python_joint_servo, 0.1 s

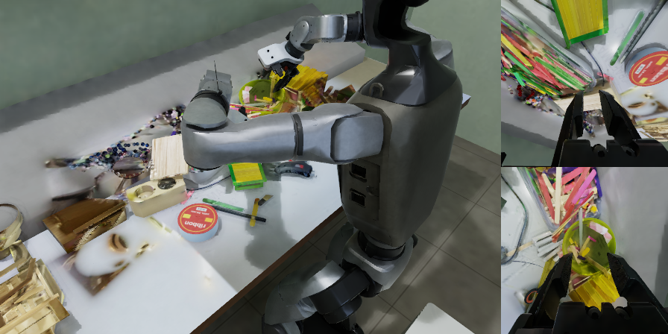R joints -85 -55 66 2 25 51 42, 383 -111 144, 46 22 -86, 88 -19 43, 49. L joints -83 74 -77 -14 12 5 -71, 301 169 116, 27 4 -96, -69 71 -16, 21. Camera -208 511 608, 55 -51 -67, -68 -73 0
right.servo_j([-1.477, -0.965, 1.158, 0.028, 0.440, 0.893, 0.735])
right.gripper.move(0.049)
left.servo_j([-1.454, 1.298, -1.344, -0.245, 0.201, 0.081, -1.248])
left.gripper.move(0.021)

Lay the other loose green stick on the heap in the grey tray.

right.gripper.move(0.050)
left.servo_j([-1.424, 1.328, -1.369, -0.220, 0.201, -0.039, -1.220])
left.gripper.move(0.022)
